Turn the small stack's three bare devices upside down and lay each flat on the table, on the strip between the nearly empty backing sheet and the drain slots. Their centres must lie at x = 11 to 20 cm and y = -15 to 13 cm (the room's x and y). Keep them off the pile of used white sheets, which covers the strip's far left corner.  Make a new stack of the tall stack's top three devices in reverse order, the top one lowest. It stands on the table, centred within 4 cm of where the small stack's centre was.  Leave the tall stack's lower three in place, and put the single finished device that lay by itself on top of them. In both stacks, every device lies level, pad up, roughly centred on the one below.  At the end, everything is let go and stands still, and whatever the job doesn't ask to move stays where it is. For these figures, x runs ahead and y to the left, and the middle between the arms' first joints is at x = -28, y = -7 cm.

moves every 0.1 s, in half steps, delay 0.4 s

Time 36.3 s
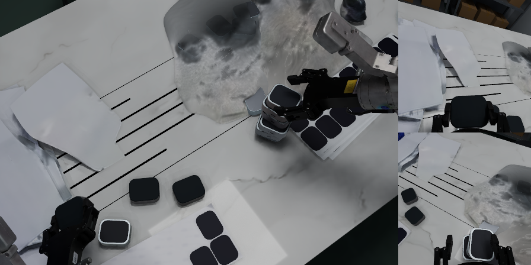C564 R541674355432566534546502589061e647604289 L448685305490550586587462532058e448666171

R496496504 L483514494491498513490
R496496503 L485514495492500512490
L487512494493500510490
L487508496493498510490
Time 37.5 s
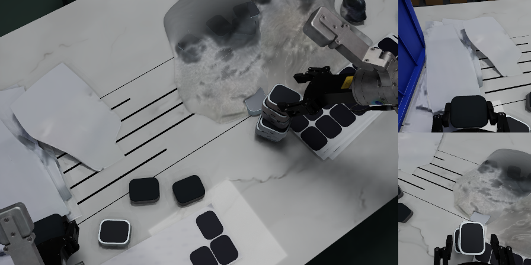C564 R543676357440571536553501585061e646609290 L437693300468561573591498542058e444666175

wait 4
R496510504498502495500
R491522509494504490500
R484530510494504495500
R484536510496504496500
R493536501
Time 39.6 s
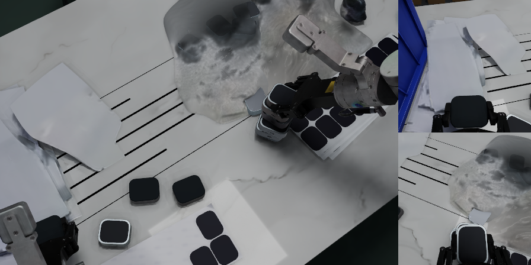C564 R541685360447577536555500583047e641622293 L437694300467561572591499542058e444666176

R426476501
R426484496
R428500496
R427514495500498500490
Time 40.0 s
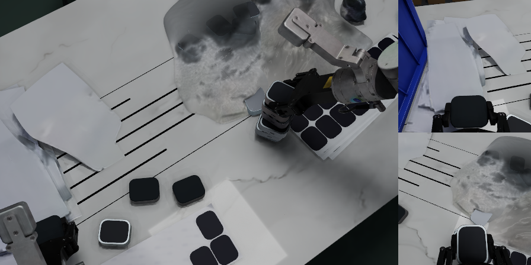C564 R538681359448578535556500583047e639624295 L437694300467561572591499542058e444666176

R425520489
R428526491e452522525
R436538490502496501490e459510524
R444542492
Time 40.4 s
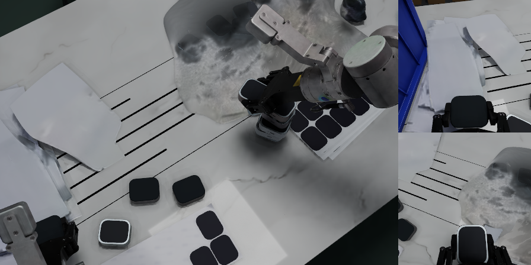C564 R526680359448578535557500582047e630635299 L437694300467561572591499542058e444666176

R445544495502496501490
R447552494
R452554494499496502490
R469532496
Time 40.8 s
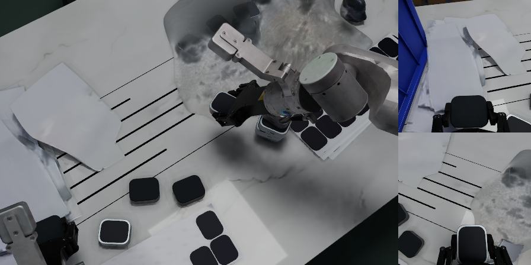C564 R513688357448578535555500583047e620641304 L437694300467561572591499542058e444666176

R475526501
R473528504
R472532497
R476524499e484502505
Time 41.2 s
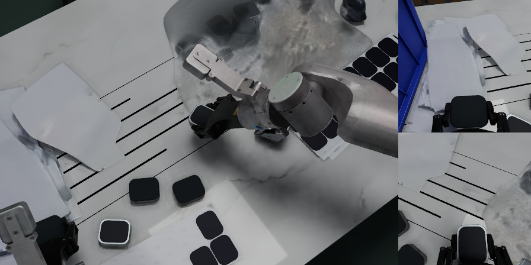C564 R504698355447578534553500585047e612646305 L437694300467561572591499542058e444666176

R479518501501500503490e487500507
R485512504
R492506503
R493504501
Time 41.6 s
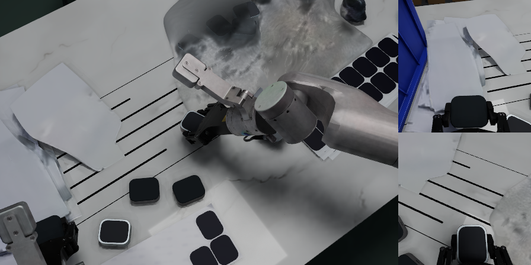C564 R499704356447578533553500585047e608648305 L437694300467561572591499542058e444666176

R490506502
R488508501
R490508502
R490506502
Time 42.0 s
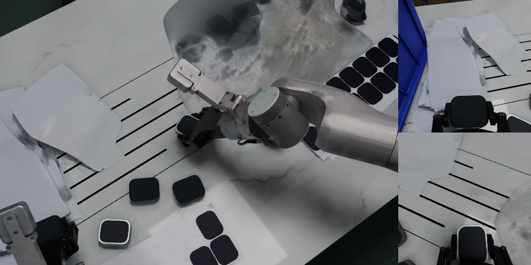C564 R497707356446577534553500585047e606648306 L437694300467561572591499542058e444666176

R492504503
R493500501
R496498503
R496498503
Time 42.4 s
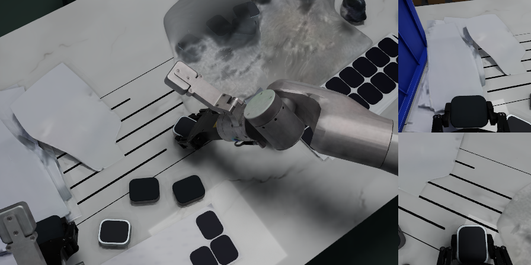C564 R496709356446577534553500585047e605649306 L437694300467561572591499542058e444666176

R496498503
R497496501
hold
hold
hold
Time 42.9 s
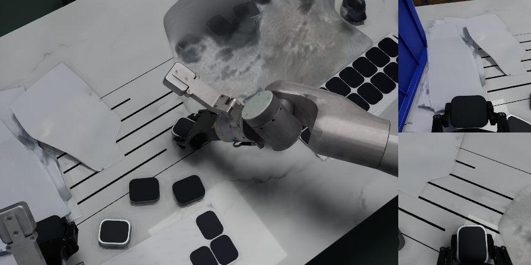C564 R495710356446577534553500585047e604649306 L437694300467561572591499542058e444666176

hold
R499510502501500503490
R499518502
R503526499
R501522498
R500512496498500499516
R502508496498500499516
R501504498498500499514
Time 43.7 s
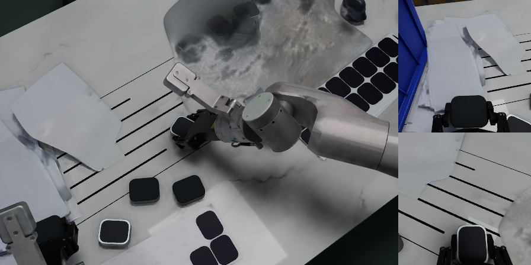C564 R494711357445576534553500585047e604649306 L437694300467561572591499542058e444666176

R501504498
R499504497
R500504496
hold
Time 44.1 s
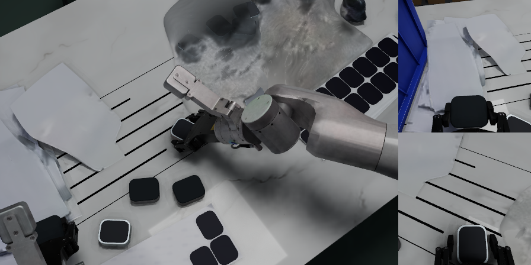C564 R494713357445576534553500585061e604650306 L437694300467561572591499542058e444666176

R503492499
R503480499
R517452506506500496500
R533432510509500491500
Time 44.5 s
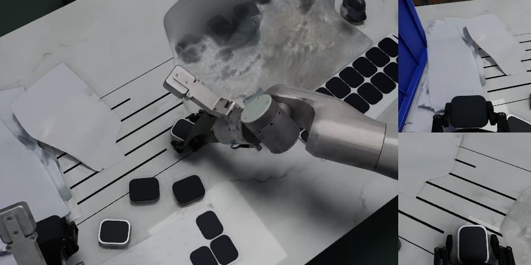C564 R494713356445576534553500585061e604650306 L437694300467561572591499542058e444666176

R558420513509498487500
R577418516509496482500
R592420521502496483500
R597422521496494487500
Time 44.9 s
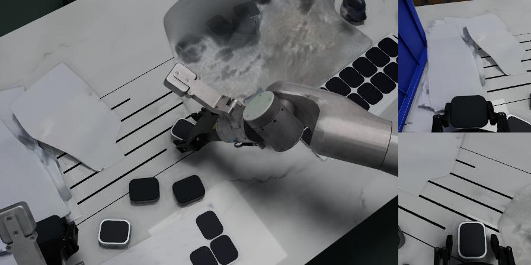C564 R497708356447578534553498585061e606648306 L437694300467561572591499542058e444666176

R589438524496498491500
R578454519495502493500
R572466512492502494500e548434497
R548474511e533442501
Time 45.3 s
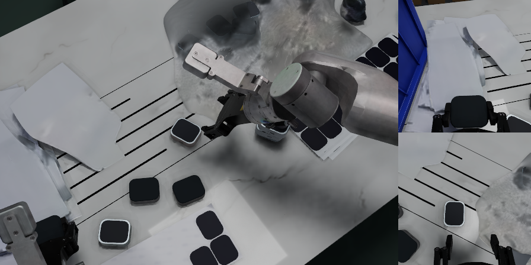C564 R512693356455583533548492587061e615639308 L437694300467561572591499542058e444666176

R549480513499506497500
R547486504496506500500
R549492504494506499500
R541494503496506500500
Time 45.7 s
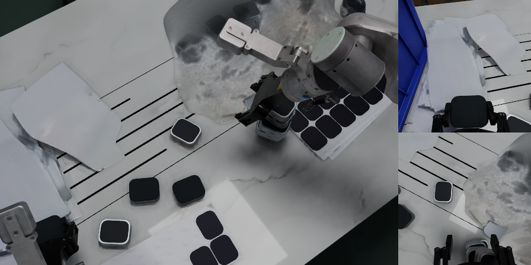C564 R526685358459587527548495588061e625628307 L437694300467561572591499542058e444666176

R533494501498506499500e521470490
R524496501498504499500e516470495
R522494504
R518494504500504500500
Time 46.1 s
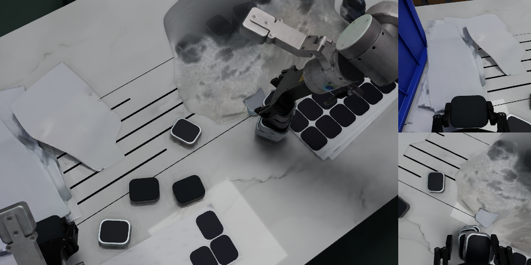C564 R535683359460588525550498586061e630622305 L437694300467561572591499542058e444666176

R517498502
R513500500498504499500
R513500500
R515500501499504502500e510482494
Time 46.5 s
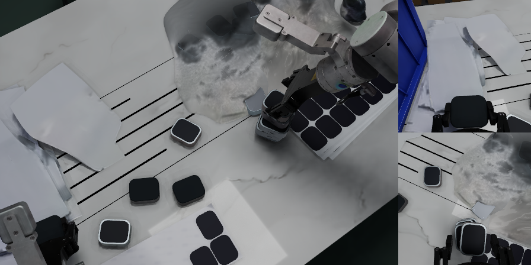C564 R539682359461589525553499585061e633618304 L437694300467561572591499542058e444666176

R511500501e509482496
R508496502
R501496503
hold
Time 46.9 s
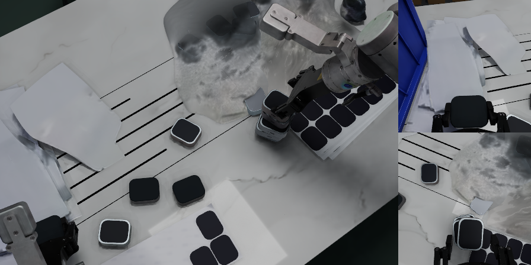C564 R542683358462589525555500584061e635617303 L437694300467561572591499542058e444666176

hold
hold
R496510504496506494500
R490522506493512487500
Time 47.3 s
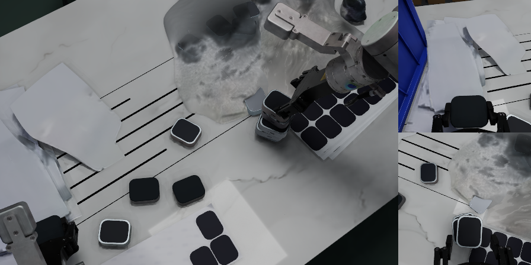C564 R543682358461589525555501583061e635615303 L437694300467561572591499542058e444666176

R479532503494510490500
R479538503495508493500
R487536498496504496500
R494530495e492494507
R499516497499500502460e500486504
R504502502500500500460
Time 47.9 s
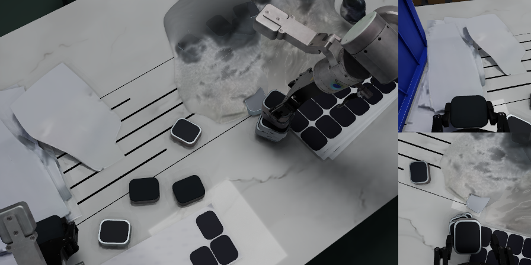C564 R541687360470592525562499579061e631618306 L437694300467561572591499542058e444666176

R502496505500500500460
R499498502500500500460
R500500500500500500460
R498500499500500500460
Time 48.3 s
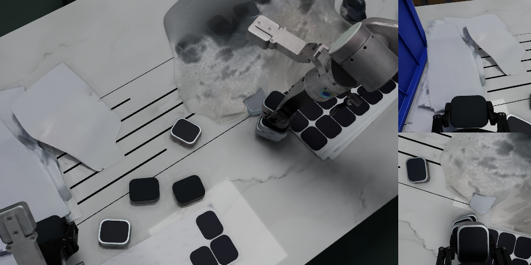C564 R540692359471593523562500578048e629619308 L437694300467561572591499542058e444666176

R498492499
R498482499
R486466497
R474456498502498501490
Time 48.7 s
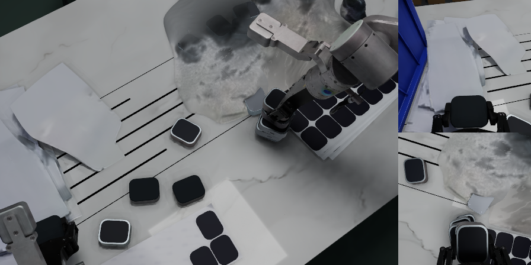C564 R541692360471593523563500578047e629618308 L437694300467561572591499542058e444666176

R445466493
R429480489504496502490e458494530
R433490487e461490530
R437500491502494501490
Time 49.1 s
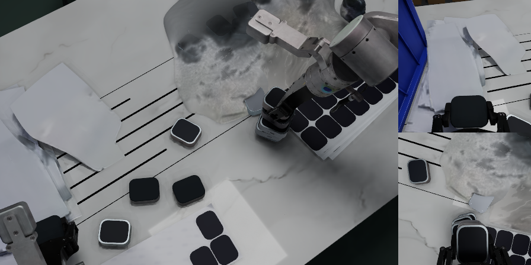C564 R539688359471593523563500578047e628618309 L437694300467561572591499542058e444666176

R432514493501494503490
R433522487
R439534487500494500490
R441546488498492499490e447508521
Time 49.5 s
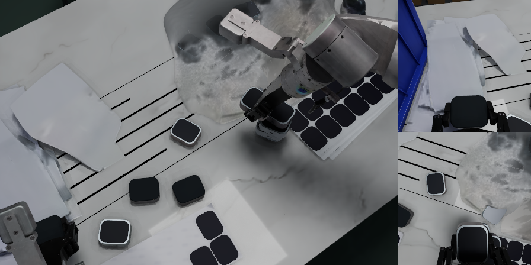C564 R528685356470593523561500579047e621618313 L437694300467561572591499542058e444666176

R445550490496494498490e445506520
R468524497
R470518498500496500490
R469524500
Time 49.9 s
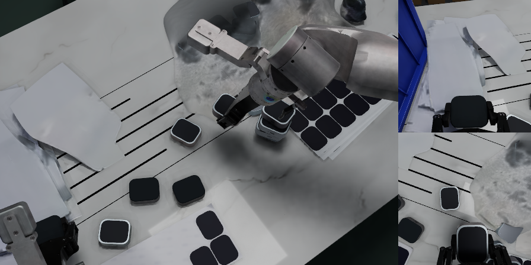C564 R514692354468592521557501582047e610621318 L437694300467561572591499542058e444666176

R468528497500496500490
R475524496e471494508
R481520497e476488508
R484512501
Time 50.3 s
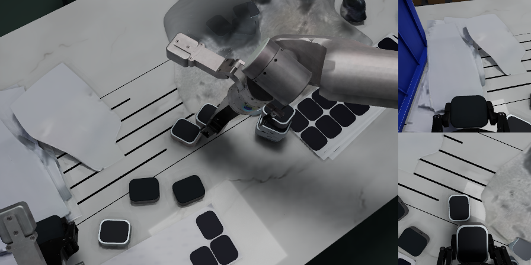C564 R508697354468593521555500583047e604622320 L437694300467561572591499542058e444666176

R487504503
R491504500500498500490
R491506500
R489508499
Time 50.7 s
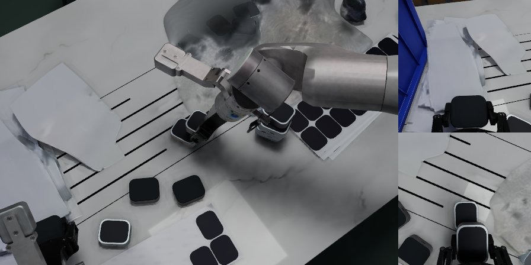C564 R503701353468593520554501584047e599622321 L437694300467561572591499542058e444666176

R489508499e484490505
R489510499e484488505
R492504503501498498490
R495500502
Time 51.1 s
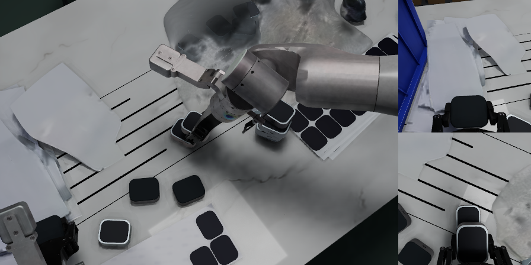C564 R501702353468593520553500585047e597622322 L437694300467561572591499542058e444666176

hold
hold
hold
R492504507
